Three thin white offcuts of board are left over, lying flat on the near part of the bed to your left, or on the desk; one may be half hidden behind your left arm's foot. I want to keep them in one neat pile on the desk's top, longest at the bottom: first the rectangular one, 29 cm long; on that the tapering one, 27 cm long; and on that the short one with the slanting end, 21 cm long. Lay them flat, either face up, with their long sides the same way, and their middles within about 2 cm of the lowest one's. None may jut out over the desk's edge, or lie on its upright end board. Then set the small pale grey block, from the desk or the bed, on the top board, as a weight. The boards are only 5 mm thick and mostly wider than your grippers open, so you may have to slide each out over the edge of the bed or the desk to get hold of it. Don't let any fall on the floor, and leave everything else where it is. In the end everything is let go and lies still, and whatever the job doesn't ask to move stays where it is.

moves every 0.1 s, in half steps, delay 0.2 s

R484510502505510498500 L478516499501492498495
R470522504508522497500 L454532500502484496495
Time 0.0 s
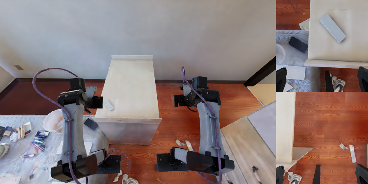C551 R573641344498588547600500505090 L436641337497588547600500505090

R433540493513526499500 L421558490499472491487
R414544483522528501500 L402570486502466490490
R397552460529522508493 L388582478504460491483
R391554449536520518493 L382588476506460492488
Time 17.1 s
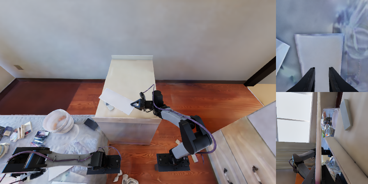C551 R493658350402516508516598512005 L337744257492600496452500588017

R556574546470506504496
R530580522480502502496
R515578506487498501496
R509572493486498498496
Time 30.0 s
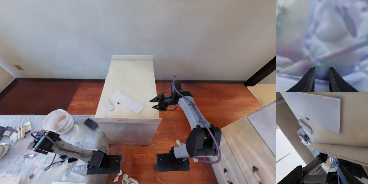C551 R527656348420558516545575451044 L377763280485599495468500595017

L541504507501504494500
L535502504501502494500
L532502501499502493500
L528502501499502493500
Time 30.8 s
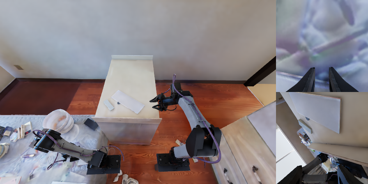C551 R527656348420558516545575451044 L380763282484599496470499595017

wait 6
R478504486504494500500 L501482487498506490500
R454508471509486499500 L502462475494514482500
R424516439516474498500 L482452451495522476516
R403520411519466495500 L456450429495528476516
R400526392529462493500 L440464416497532477525
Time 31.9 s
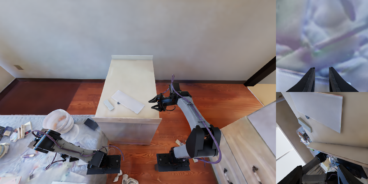C551 R523657346419557513546576454044 L381761280490599496473501596020

R404532389539460491500 L445476411498534475517
R408542389550460491506 L455486411501538472525
R410544394560462493506 L464500411503538468516
R401546401563466501506 L473512410505538467523
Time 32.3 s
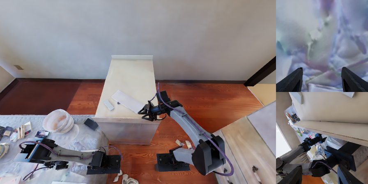C551 R505661325419558498557579477045 L366754267495600495482504598052

R391546410564468508500 L477514412506538466516
R375552427546476515500 L473512415508536471517
R362558441528484521500 L467508419508534475509
R357576463501492518500 L470510428506530481506
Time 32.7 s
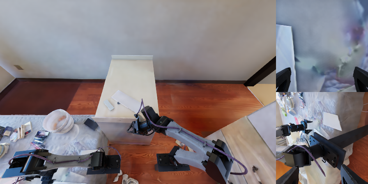C551 R489671301421561488559579514052 L355754251504600496496504600081

R360590471484496513500 L475512437505526483500
R367600485474500511506 L479514452503518488500
R370598488469500511506 L481516459503512493500
R373594491470498513500 L496516474501508494500
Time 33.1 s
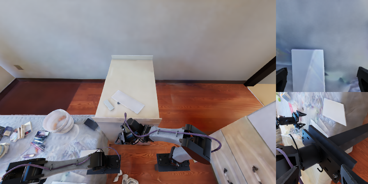C551 R472687291424561478558579519052 L346753239507600497506502600088

R382600491472496514500 L506516487501506494500
R398612489478492515500 L515516496501504494500
R409626483483490514500 L512516498500504496500
R424628478491486516500 L508516497
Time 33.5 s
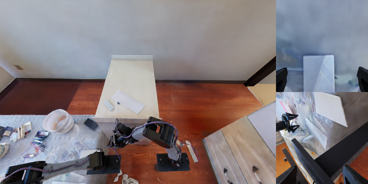C551 R454714289427559465562578503058 L342753235508600498511501599088

R433624473497484518500 L508516497
R445608470503484519500 L508516497
R454598470507484520500 L505512498
R467584471508486517500 L502504496
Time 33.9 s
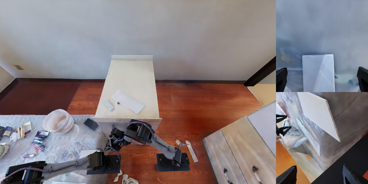C551 R444739287429555456561579500058 L343754235510600498512501599088

R475578472509488515500 L497500497
R487546479507492509500 L495498496
R493520486507494509500 L497498497
R495500491506496507500 L497498497
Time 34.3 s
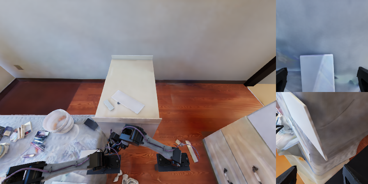C551 R439755283430553452558581504058 L344756235511599498513500599088

R493496495505498509500 L497498497
R496498494506498507500
R496500494504498506500
R501502494
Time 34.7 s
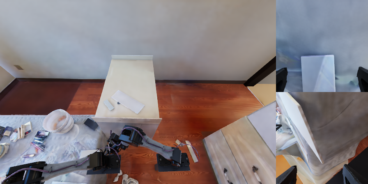C551 R439756283429552452557582506058 L343756235510599498512501599088

R502504494
R503506497
R507508499
R507508499
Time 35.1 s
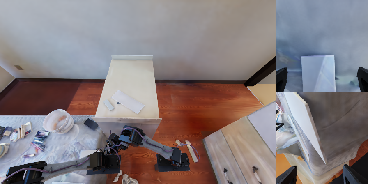C551 R438755282428550452554584507058 L343756235510599498512501599088

R506506501
R504504500
R504504502
hold
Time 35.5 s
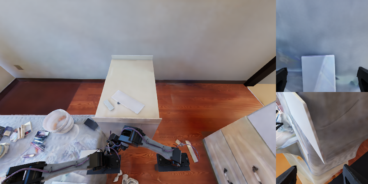C551 R438755282428551452554584508058 L343756235510599498512501599088

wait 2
L501516494499500497500
L503532488499498493500
L503544484497500497500
L512554483
L528546486499500497500
L533540488
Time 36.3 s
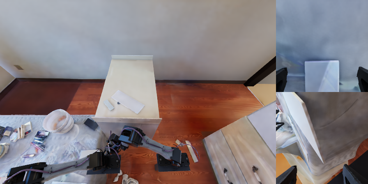C551 R439756282428551452554584507058 L342759233510599497512502599088

L545530491
L544516493
L534498491498502506500
L526488489497502507500
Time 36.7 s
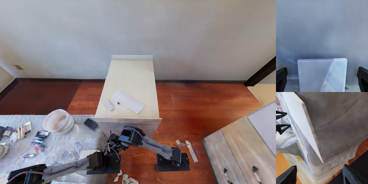C551 R439756282428551452554584508058 L351765232514599498511501599088

L522490490498502506500
L517492490
L506494492
L501498494498502504500
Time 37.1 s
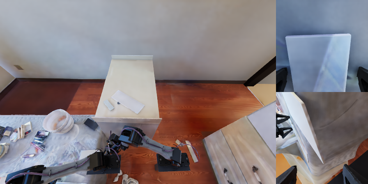C551 R439756282428551452554584507058 L358766231514599498511500599088

L495500496
L495502496
L495502496
L495502496
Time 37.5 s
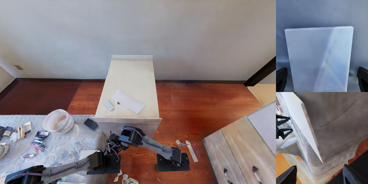C551 R439756282429551452555583507058 L359766231514599498512500599088

L495502496499500502460
L495502496499500502460
L497502497500500500460
L498502499500500500460
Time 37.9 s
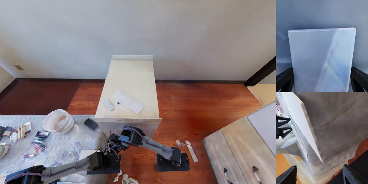C551 R439756282429551452555583507058 L359766231513599498512501599070

L498502499500500500460
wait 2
L501494503501498498490
L507488505500498496490
L503484519500496489490
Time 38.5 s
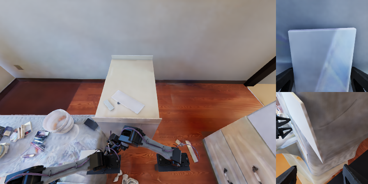C551 R439756282429551452555583507058 L359766231513599498512501599070

L497480532500494485490
L484472548501494483490
L479474565502496481490
L486472579502496481490
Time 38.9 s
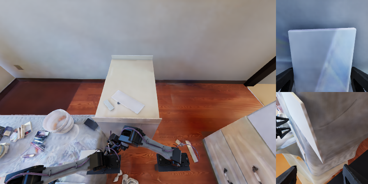C551 R439756282429551452555583507058 L356763231514599497510501599070

L491466581501496483490
L499462567501496487490
L499458552501498492490
L503466529501496494490
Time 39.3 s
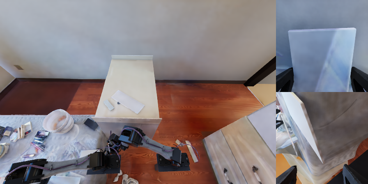C551 R439756282429551452555583507058 L349759241516599496512502599070

L500468515
L497468507
L497470507
L498472506
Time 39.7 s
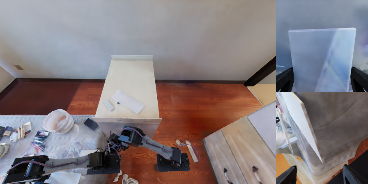C551 R439756282429551452555583507058 L349758246519598496513502599070

L498472506
L496474505
L492476503
L492484503
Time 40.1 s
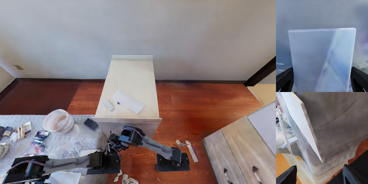C551 R439756282429551452555583507058 L350757246520598496512501599070

L497494503
hold
L502504501
L502504501
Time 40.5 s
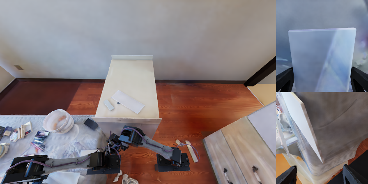C551 R439756282429551452555583507058 L349754246519598496511502599070

hold
hold
hold
L502504501
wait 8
L511486526508516497490
L522468555515532496490
L538440590522550494490
L543412614528562497490
L545392628530570500490
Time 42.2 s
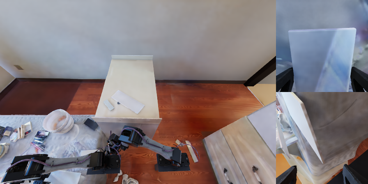C551 R439756282429551452555583507058 L352753250522597497518498598070

L554388632532576501490
L565392632533580503490
L571396633534584506490
L570396632534586512490
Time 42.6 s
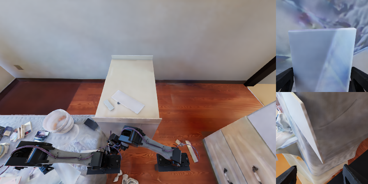C551 R439756282429551452555583507058 L359738270522598502552487585070

L564396634533590519490
L557394636534592528490
L552396638532594533490
L548398636532592538490
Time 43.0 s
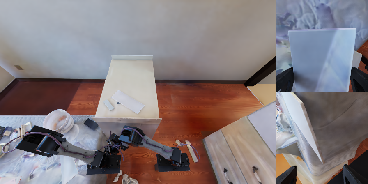C551 R439756282429551452555583507058 L370721291517598508584482551070

L544400636530592541490
L549402634528590542490
L554402632526588541490
L565404628522586540490
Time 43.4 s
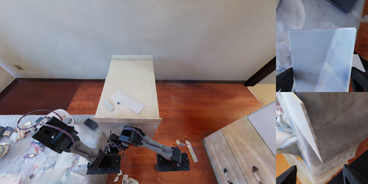C551 R439756282429551452555583507058 L379704313503599516600496503070

L574406621519582537490
L586410613515580535490
L593408607514578534490
L602410598508576532490
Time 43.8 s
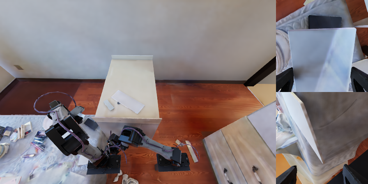C551 R439756282429551452555583507058 L392690333495596526590516459070

L610414588504574532490
L621426574499572528490
L631436560493572525490
L639446546488572523490
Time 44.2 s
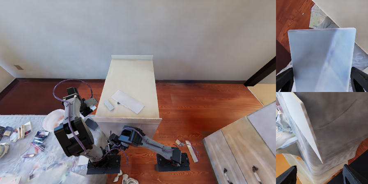C551 R439756282429551452555583507058 L409679348495595532566527430070

L642454539484572522490
L646476530478572521490
L648496520470572520490
L650510510467572521490
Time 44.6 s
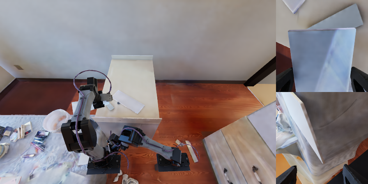C551 R439756282429551452555583507058 L438668358498595531523530407070

L653514504466574518490
L648520496469570517490
L644524490469568517490
L629532488476560516490
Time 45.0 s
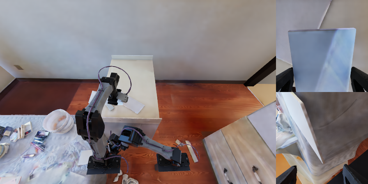C551 R439756282429551452555583507058 L466668362501599517481517403070

L617538487478554515490
L588550492486542512490
L570560499492532508490
L533564499493518506490
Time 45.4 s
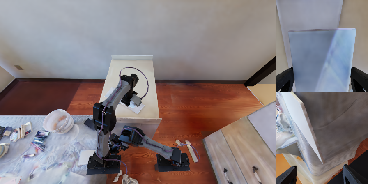C551 R439756282429551452555583507058 L490672361499600506449505414070

L511566500493508506490
L496554505496502505490
L496538509
L499524513
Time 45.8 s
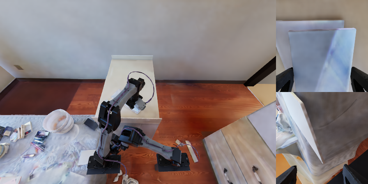C551 R439756282429551452555583507058 L497679358497600502441500419070

L499518513
L498516510
L497516507
L497514503
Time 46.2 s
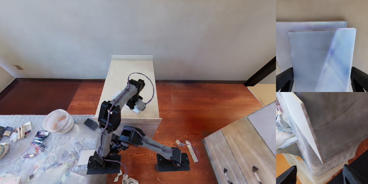C551 R439756282429551452555583507058 L497681359497600502441500420070

L496508500
L496502500
hold
hold
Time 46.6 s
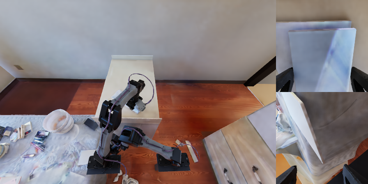C551 R439756282429551452555583507058 L497683359496600501440499420070

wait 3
L502504501
L505512504
L503516503
L502520501
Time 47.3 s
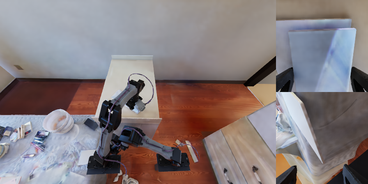C551 R439756282429551452555583507058 L496683360496600502440499420070

L499518497
L501514498
L501508498500500500520
L501506498500500500520
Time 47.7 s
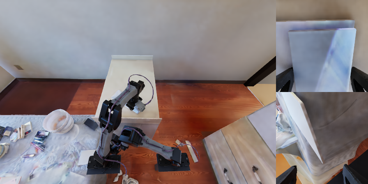C551 R439756282429551452555583507058 L496685360495600502440498420070

L501506498500500500518
L503506499
L503506499
L503506499
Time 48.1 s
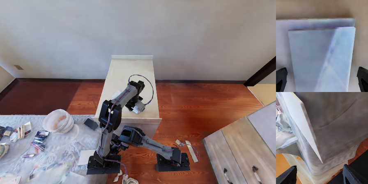C551 R439756282429551452555583507058 L496686360495600502440498420088

L503506499
L501506498
L502506496
L502506496
L503506499
L503506499
L503506499
L503506499
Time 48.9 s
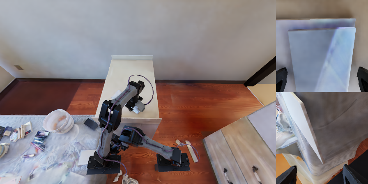C551 R439756282429551452555583507058 L496686360495600502440499420088

R476510494502498512500 L495480491496488500500
R455520489501494522500 L487456486493476501500
R436528488501494524500 L465444491498448499500
R432524482498494521500 L446440499504422495500
R434506482497496518500 L425454498505402493493
R437494484496496515500 L415450494508394492493
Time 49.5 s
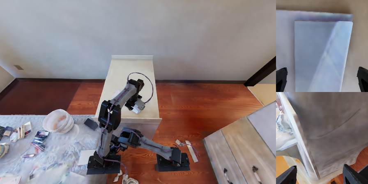C551 R434761282426548452550586509058 L495682360495600502447499415088

R451490488497496512500 L413448491510390491492
R460492487498496510500 L415452490512390492500
R477496488498498506460 L417456491513390490494
R489500489496498500460 L419458496515392491495
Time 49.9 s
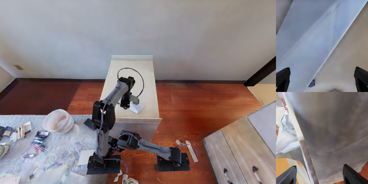C551 R424763280423541451542590510058 L479678361495600501499501400080

R494490489497498503474 L419458500519392491493
R491476492497498507494 L419458502521390492500
R487460490497496518493 L417458501521390492494
R487448490495498526495 L414458502523390492500
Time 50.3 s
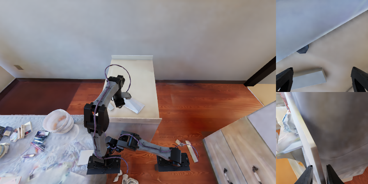C551 R422762280422539451540591510015 L464675360495600503550505414072

R489446489494496534487 L414460502522390494494
R495448487492496540490 L412460502524392495495
R502468490491498522500 L412460502524392495493
R510482491493500506500 L410460501526392496500
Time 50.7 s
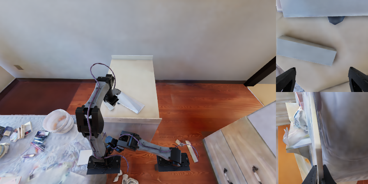C551 R420755279418527449526596511004 L450672359495600506587508452065

R501460494 L410458501526392496500
R495448496 L412458502526392496500
R487448499 L414460502526400496500
R481450498 L418456504527406498500
